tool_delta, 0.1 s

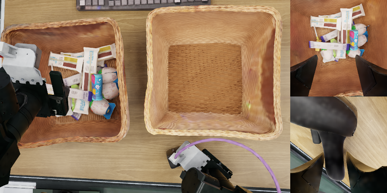R 79 831 -176, -29 92 26, 67 0 74, 40. L -284 630 43, 6 77 64, 100 0 -10, 71. Camera 855, -11 99 3, 99 11 0

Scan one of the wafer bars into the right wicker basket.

R502499498500500500460 L500500500500500500498
